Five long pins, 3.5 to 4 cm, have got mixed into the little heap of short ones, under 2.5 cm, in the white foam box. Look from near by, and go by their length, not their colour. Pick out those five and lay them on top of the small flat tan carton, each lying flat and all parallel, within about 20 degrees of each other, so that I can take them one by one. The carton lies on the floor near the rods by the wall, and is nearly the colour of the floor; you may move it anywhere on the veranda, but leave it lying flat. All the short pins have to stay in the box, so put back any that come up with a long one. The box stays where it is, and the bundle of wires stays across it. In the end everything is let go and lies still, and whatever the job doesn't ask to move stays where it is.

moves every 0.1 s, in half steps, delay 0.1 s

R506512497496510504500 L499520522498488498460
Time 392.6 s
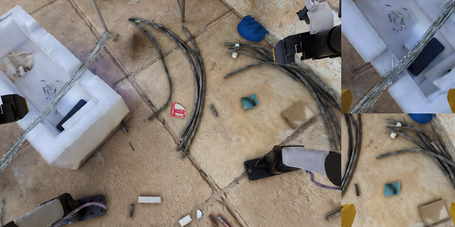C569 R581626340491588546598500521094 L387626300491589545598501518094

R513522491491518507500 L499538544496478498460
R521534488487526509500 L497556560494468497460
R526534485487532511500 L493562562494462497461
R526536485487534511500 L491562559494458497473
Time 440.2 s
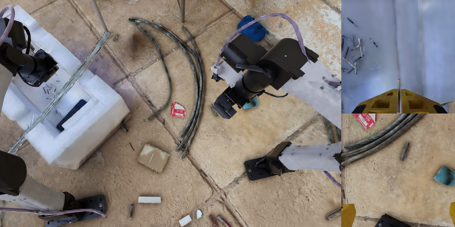C569 R542651315488599512572500570093 L396654345493591541571475566001

L494446495514496504500
L496460498510498503500
L498482500
hold
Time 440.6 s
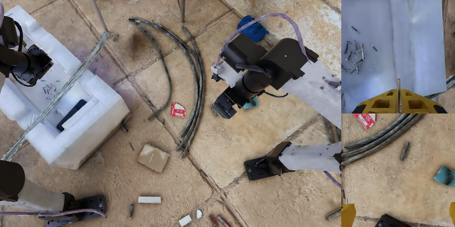C569 R542651315488599512572500570093 L395646345491588547570472565001

L500506498
L500504500
L500504500
L500504500
hold
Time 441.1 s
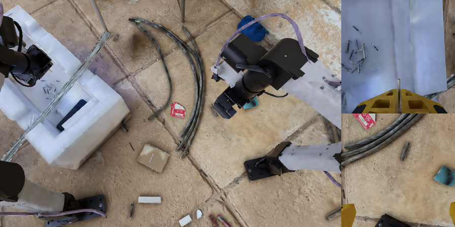C569 R542651315488599512572500570094 L396646344491588547570472566001

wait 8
L524498483498504500500
L549494463496508502500
L547492461496508502500
L554486452498510502500
L555488446496512504500
L553494444494512503500
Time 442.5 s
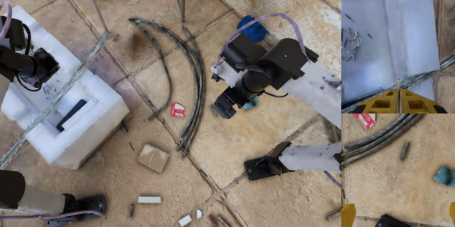C569 R542651315488599512572500570094 L405644338494589545575475561001

L557496444494514503500
L557500442492518503500
L559502440490518503500
L561502441491522505500
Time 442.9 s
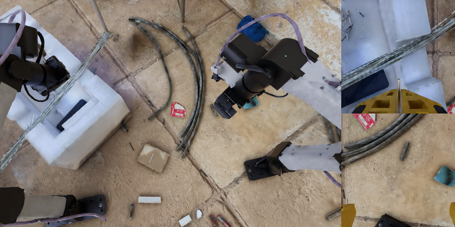C569 R542651315488599512572500570094 L415643330498591542581478553001

L563504439491524505500
L564506437491526505500
L564508437491528505500
L564512437491530505500
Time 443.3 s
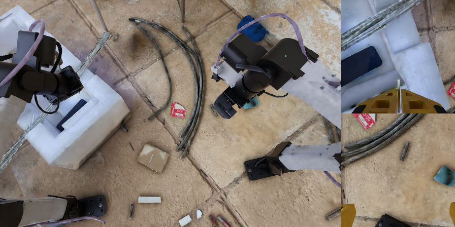C569 R542651315488599512572500570094 L427643321502592538589481542001

L564516437491530505500
L539514454494522503500
L539518454494522503500
L548524447494526503500
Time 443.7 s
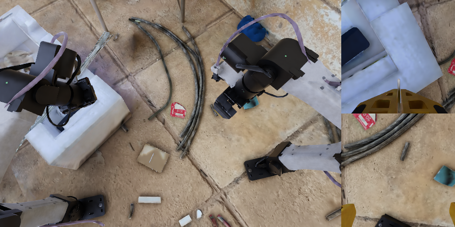C569 R542651315488599512572500570094 L436644315506593535594483530001

L564528437492532503500
L544522451494522501500
L541526454496522502500
L546534451496526502500
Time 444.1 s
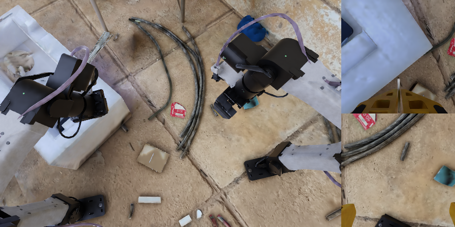C569 R542651315488599512572500570094 L445647307509595531597485517001

L559540442494532499500
L543532455496524500500
L543536457496524500500
L548542453496526500500
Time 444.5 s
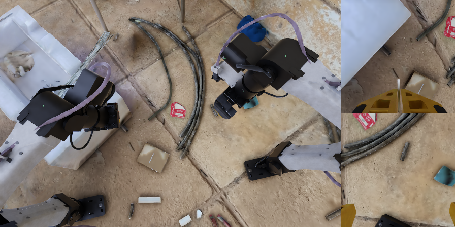C569 R542651315488599512572500570094 L453652301513595528599486503001

L555552446494530499500
L539542454496522500500
L537544456496522498500
L541550454498524498500
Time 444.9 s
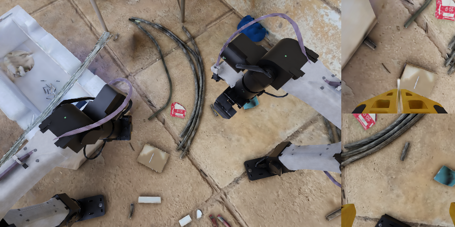C569 R542651315488599512572500570094 L462659295516595526598486490001

L546560447496526500500
L533550456494522501500
L531554459496520500500
L535564460496520500500
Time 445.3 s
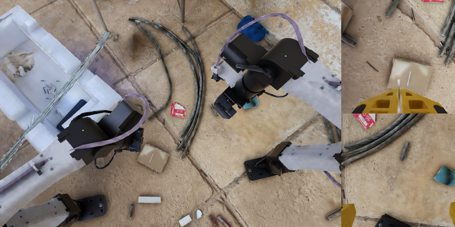C569 R542651315488599512572500570094 L469665290521595525596484478001

L538578450494524503500
L525564459493518505500
L520570462493516505500
L524576463496518504500
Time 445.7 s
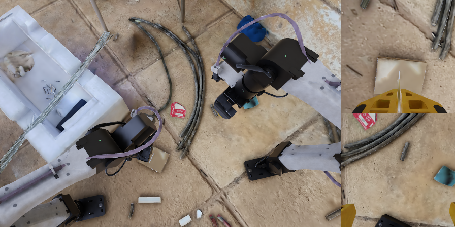C569 R542651315488599512572500570094 L476674285524594523593483468001

L525584459493518505500
L517582460493516507500
L510570467493512505500
L505560470496510504500
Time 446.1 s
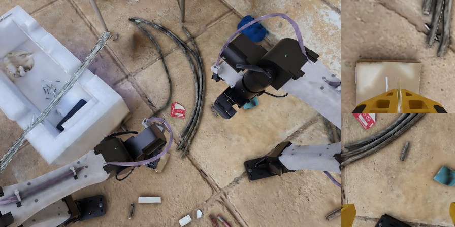C569 R542651315488599512572500570094 L481684281526594521591483461001

L501554474495510506500
L497546475493508505500
L492542479493506507500
L488538481493504509500
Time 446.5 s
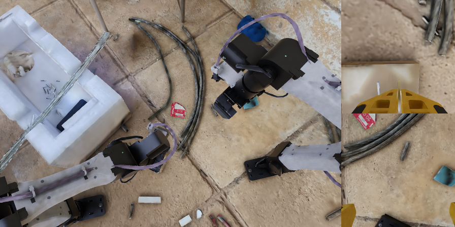C569 R542651315488599512572500570094 L483688279527594520590484458001

L488540483491504509500
L486540482491504509500
L486538482491504509500
L486534484493502507500
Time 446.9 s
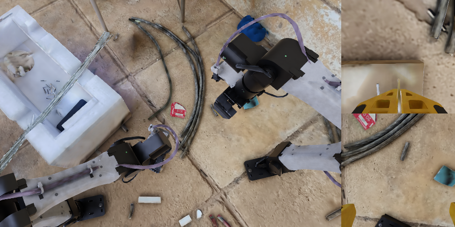C569 R542651315488599512572500570094 L482692279524595518590486458001

L488528484493502507500
L488524484493502505500
L490520485493502505500
L490520485496502504500
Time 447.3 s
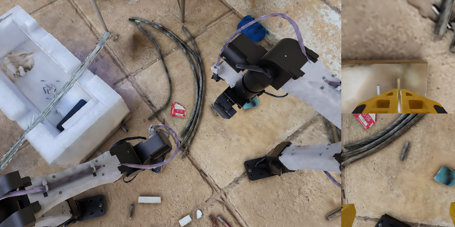C569 R542651315488599512572500570094 L482693279523596518590487458001

L489518487496502504500
L490520485496502504500
L491516487496502504500
L495510491
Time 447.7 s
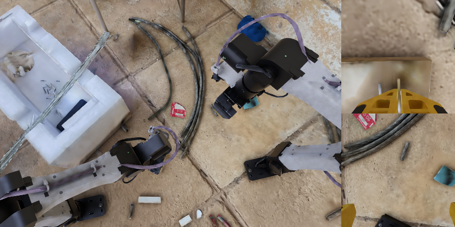C569 R542651315488599512572500570094 L481694277521596516590487458001

L498504496
hold
hold
hold
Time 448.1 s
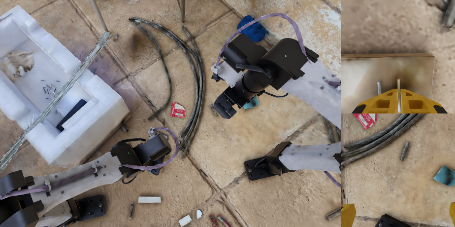C569 R542651315488599512572500570094 L481695277521597515590487458001

hold
L500500500500500500514
L500500500500500500509
hold
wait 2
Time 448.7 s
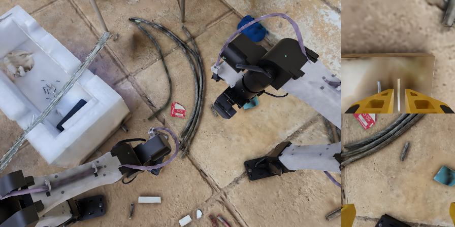C569 R542651315488599512572500570094 L481695277521597515590487458010

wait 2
L504484502503500494500
L507468505505500489500
L513440510512500481500
L519412512517500472500
L499392522513496477500
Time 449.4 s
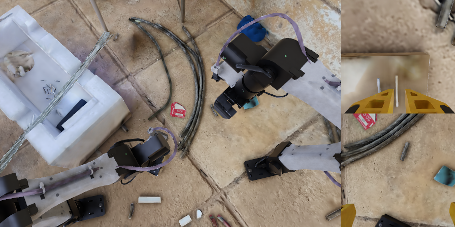C569 R542651315488599512572500570094 L482690277527594519589483457010

L474388529505492489500
L453382545499486494500
L448370566501480490500
L437370573501476488500
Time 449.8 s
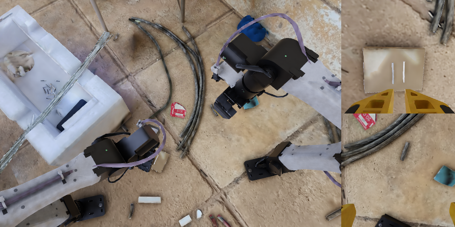C569 R542651315488599512572500570094 L473675281525595518592483464010

L429378572499474490500
L419388573497470492500
L415392575497468492500
L424412568499472494500
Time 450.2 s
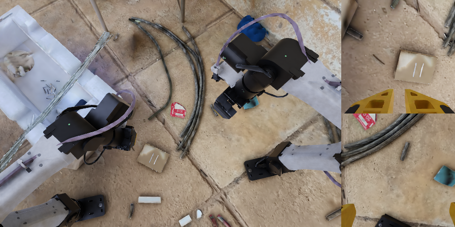C569 R542651315488599512572500570094 L458659292522596517597481484010

L435432561498476496500
L438448551496476498500
L455458539500482498500
L453462541500480498500
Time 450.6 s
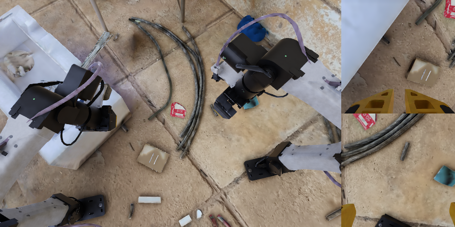C569 R542651315488599512572500570094 L447651300519597516598481498010

L445462544498478500500
L429462554498472502500
L447468544502480500500
L445472542502478500500
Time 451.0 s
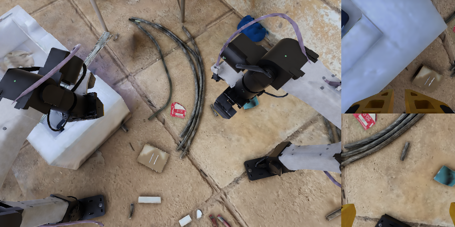C569 R542651315488599512572500570094 L438648307516598515598482512010

L437472543500476502500
L426474552500470504500
L441478542500478504500
L439482541500476504500
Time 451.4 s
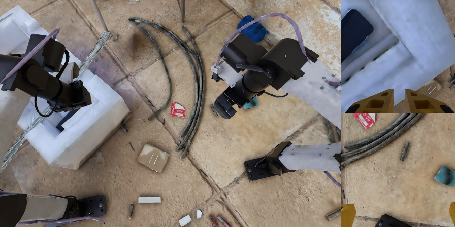C569 R542651315488599512572500570094 L429646313513598514596484525010

L430484544502474504500
L417486553501468506500
L433488539499474506500
L435492539501474508500
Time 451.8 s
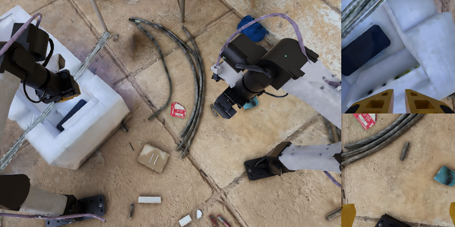C569 R542651315488599512572500570094 L419646320511599513592485536010

L429496542501472508500
L416500549499468510500
L429500536499472508500
L432506534501472508500
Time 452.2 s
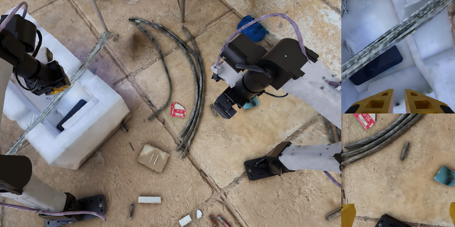C569 R542651315488599512572500570094 L410648327507599512587488547010

L427508538501472508500
L416514547501468510500
L429512536501474508500
L436522531501474508500
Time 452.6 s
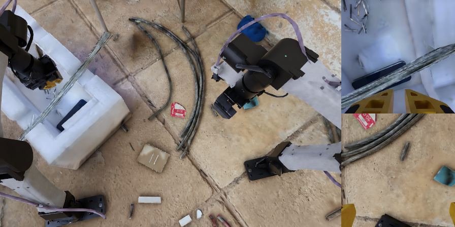C569 R542651315488599512572500570094 L400652333504599510582491557010

L436526535503474508500
L427536540503472510500
L440526527501476508500
L445532524501478508500
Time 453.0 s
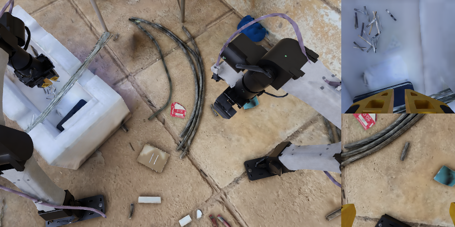C569 R542651315488599512572500570094 L393660338501600509576493565010

L444536528503478510500
L442546528501478510500
L448556516497478508500
L457552507495482506500
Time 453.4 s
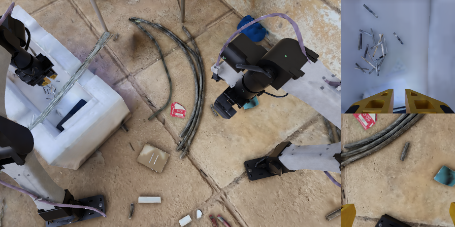C569 R542651315488599512572500570094 L387667344497599512572493570010

L464544500495484506500
L468536500495486506500
L470530499497486506500
L474526497495488506500
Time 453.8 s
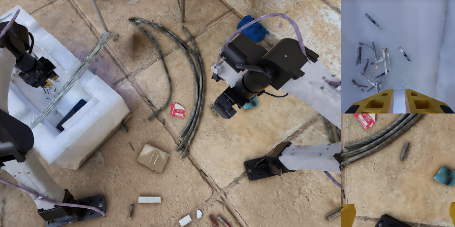C569 R542651315488599512572500570094 L385673345496599512569494572010

L477524493494490503500
L477522493494490503500
L479522494494492503500
L479522494494492503500
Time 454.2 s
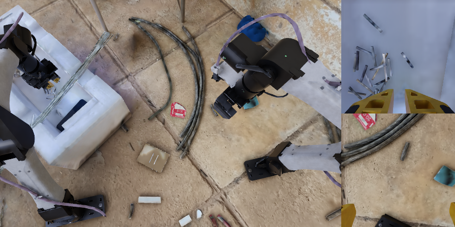C569 R542651315488599512572500570094 L385676345496599509569496573010

L479518494494492503500
L479514494496492504500
L479508494496492504500
L479504494498492504500
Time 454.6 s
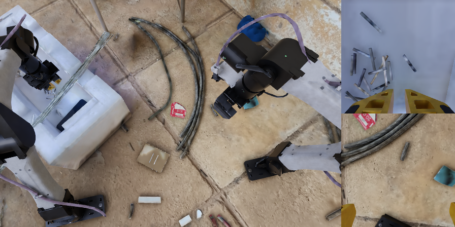C569 R542651315488599512572500570094 L385678345497600508568497573010

L478504495498492504500
L479504494498492504500
L482502496498492504500
L490500497
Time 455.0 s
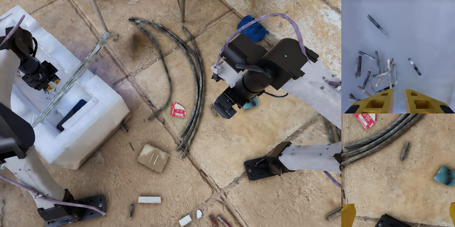C569 R542651315488599512572500570094 L383678344495600507567498575010

L496498500
L500496500
L500496502
L500496502
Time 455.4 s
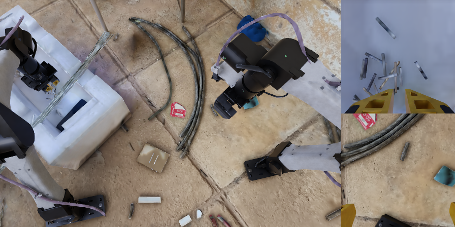C569 R542651315488599512572500570094 L382679344494600506565499576010

L500496504
L500496504
L500496504
hold
hold
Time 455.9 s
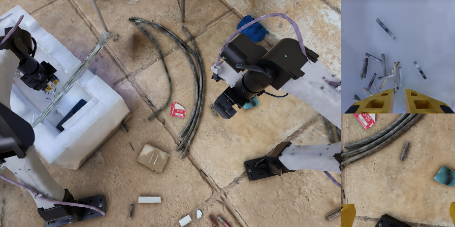C569 R542651315488599512572500570094 L382678344494600506565499576010

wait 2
L496502498500500502500
L493504495497500506500
L493506495
L494510495
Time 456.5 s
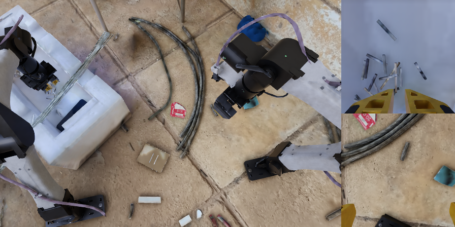C569 R542651315488599512572500570094 L382678344493600506565500576010

L498512496496500502500
L500516496
L500516496
L500514496
